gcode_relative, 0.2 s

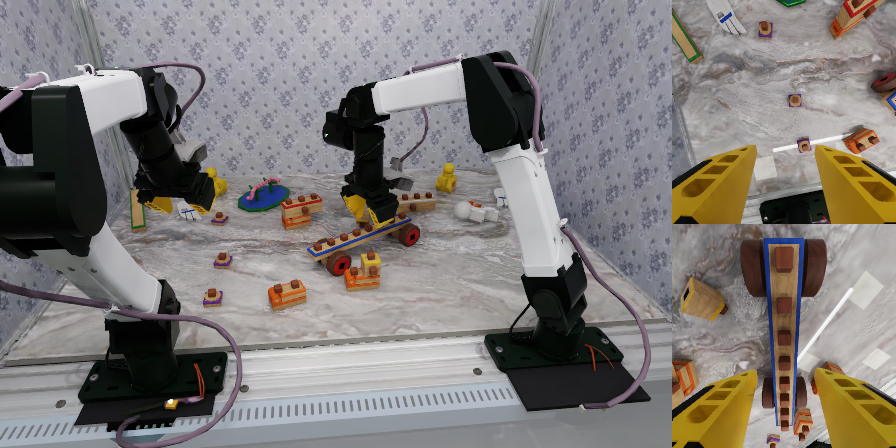R 306 -57 91, 1 -5 -100, -87 -48 1, 58. L 235 289 167, 37 -8 -93, -21 -98 1, 58. Camera -441 78 510, 86 -8 -50, -9 -100 0

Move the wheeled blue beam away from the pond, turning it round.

T1 G91 G1 X-0.4 Y-0.6 Z-15.4 A0.2 B0.0 C0.4 S57.5
